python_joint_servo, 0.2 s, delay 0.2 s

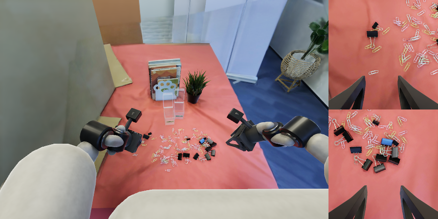R joints 19 65 4 -140 24 51 -33, 429 -206 141, 35 42 -84, 76 -65 0, 42. L joints 20 42 0 -145 30 73 -2, 427 175 141, 49 -24 -84, -43 -90 1, 42. Torso joints 700. Base. Camera 65 61 684, 70 0 -71, 0 -100 0
right.servo_j([0.326, 1.137, 0.077, -2.442, 0.411, 0.885, -0.580])
right.gripper.move(0.042)
left.servo_j([0.351, 0.733, -0.004, -2.524, 0.532, 1.266, -0.037])
left.gripper.move(0.042)
torso.move(0.700)
base.move(0.000, 0.000, 0.000)

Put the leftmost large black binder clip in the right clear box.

right.gripper.move(0.043)
left.gripper.move(0.043)
base.move(0.020, 0.004, 0.000)
